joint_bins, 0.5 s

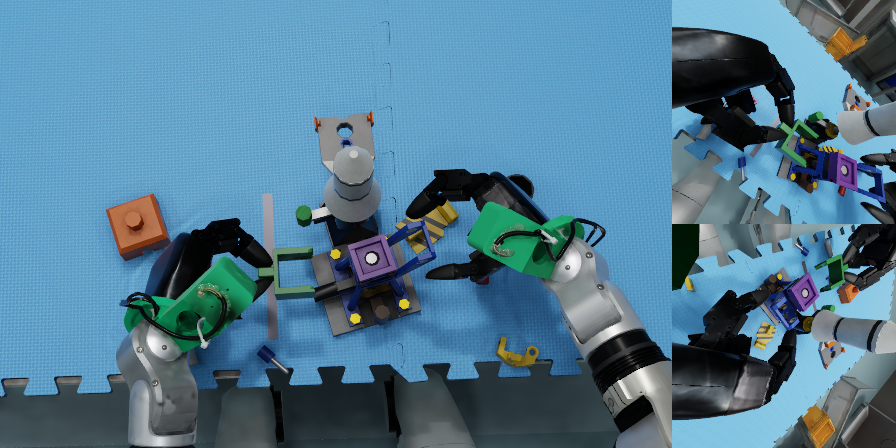R joints -32 -41 37 24 20 5 9, 334 -82 113, -18 85 -49, 98 20 0, 57, tips -5 48 136, -7 114 134, -43 38 56. L joints -12 12 -1 -4 25 28 -28, 313 86 102, 0 -77 -64, -100 -2 2, 9, tips 11 -80 129, 11 -92 130, -37 -38 67. Camera 79 29 1040, 29 -2 -96, -7 -100 0

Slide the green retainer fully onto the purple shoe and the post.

129 135 132 125 125 131 119 156 128 128 128 128 128 128 128 128 128 128 128 128 128 128 128 128 0 128 128 128 128 128 128 128 128 128
